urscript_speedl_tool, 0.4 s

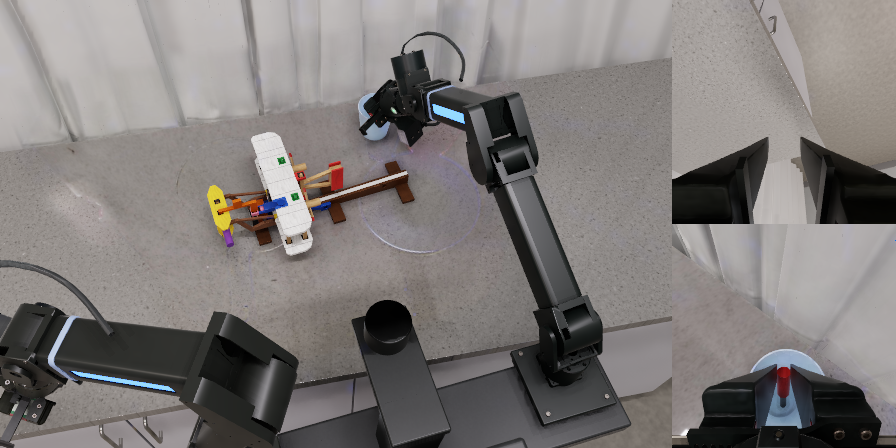R 71 1064 948, -46 71 54, 67 -13 73, 14. L -400 882 276, -35 93 8, -25 -1 -97, 26. Camera 1146, 0 85 52, 100 0 0

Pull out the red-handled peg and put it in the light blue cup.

speedl(in_tool([-0.008, -0.002, 0.007, 0.00, 0.00, 0.00]), a=5) # right
rq_move(255) # right
speedl(in_tool([0.000, 0.000, 0.000, 0.00, 0.00, 0.00]), a=5) # left
rq_move(178) # left
